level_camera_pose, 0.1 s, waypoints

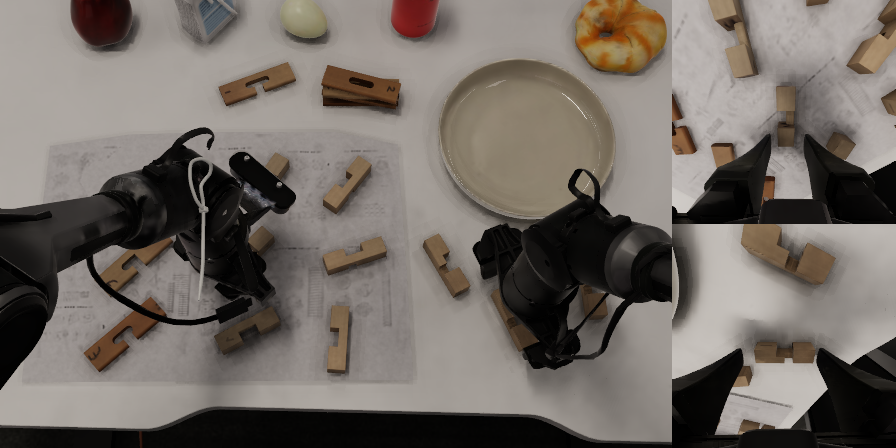R 203 833 230, 0 100 0, 38 0 -92, 90. L -110 833 273, 0 100 0, 74 -1 -67, 39. Camera 859, 1 93 37, 100 -1 0
R551708308500600500538500408090 L473708318500600500574499433039

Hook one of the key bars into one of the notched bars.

R551710307501600500539499408084 L472711318500600500573500432033
